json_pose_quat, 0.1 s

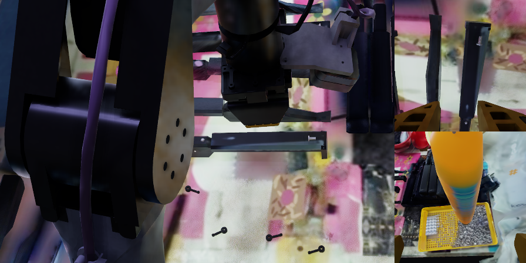R 191 -218 311, 83 0 -56, 0 -100 -1, 93. L 361 103 76, 1 0 -100, -100 -9 -1, 28. Camera -109 2 714, 55 22 -81, 12 -98 -18
{"right": {"position": [0.191, -0.218, 0.311], "rotation": [0.005, -0.884, 0.004, -0.467], "gripper": 0.093}, "left": {"position": [0.361, 0.103, 0.076], "rotation": [0.004, -0.738, 0.675, -0.004], "gripper": 0.028}}

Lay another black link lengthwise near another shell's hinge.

{"left": {"position": [0.345, 0.090, 0.085], "rotation": [0.016, -0.761, 0.648, -0.030]}}
